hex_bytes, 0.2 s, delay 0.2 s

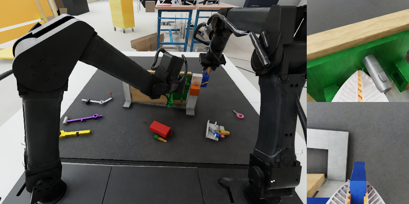R 252 315 583, 1 97 23, 100 1 -8, 12. L 107 323 523, 41 41 81, 89 1 -45, 0. Camera 487, 0 65 76, 100 0 0

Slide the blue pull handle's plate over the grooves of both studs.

800800800800800800FFF800800800800800800FFF
